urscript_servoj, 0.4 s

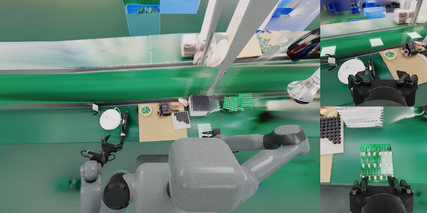R joints 31 30 -122 117 118 6 37, 340 -285 15, 34 2 -94, 5 -100 0, 54. L joints 117 -70 -72 -136 -24 34 32, 287 327 221, 77 -23 -60, -25 -97 4, 89. Camera 5 60 1358, 40 0 -92, 0 -100 0
servoj([0.5494, 0.5154, -2.1350, 2.0459, 2.0527, 0.1073, 0.6485]) # right
rq_move(100) # right
servoj([2.0466, -1.2198, -1.2493, -2.3742, -0.4240, 0.5999, 0.5583]) # left
rq_move(0) # left

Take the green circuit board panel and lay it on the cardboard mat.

servoj([0.5795, 0.4978, -2.1450, 2.0708, 2.0389, 0.0829, 0.6561]) # right
rq_move(132) # right
servoj([2.0297, -1.2020, -1.2178, -2.3723, -0.4113, 0.6140, 0.5466]) # left
rq_move(71) # left
